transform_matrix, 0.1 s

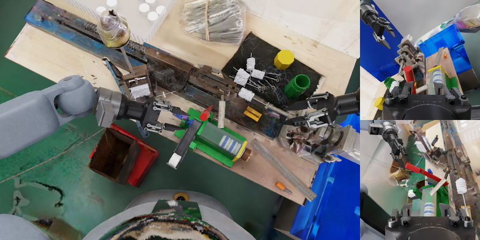R 358 -273 274, -7 79 -61, 82 -30 -49, 55. L 339 -2 222, -4 -91 -42, -76 30 -58, 43. Camera 116 -6 1044, 27 2 -96, 7 -100 0
right matrix: 0.570 0.819 -0.069 0.358 0.533 -0.304 0.790 -0.273 0.626 -0.487 -0.609 0.274; gripper: 0.055
left matrix: -0.652 -0.757 -0.038 0.339 -0.293 0.298 -0.908 -0.002 0.699 -0.581 -0.416 0.222; gripper: 0.043

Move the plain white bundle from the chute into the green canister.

right matrix: 0.570 0.819 -0.069 0.359 0.533 -0.304 0.790 -0.273 0.626 -0.486 -0.610 0.274; gripper: 0.056
left matrix: -0.738 -0.668 -0.099 0.324 -0.276 0.432 -0.859 0.004 0.616 -0.606 -0.503 0.215; gripper: 0.044
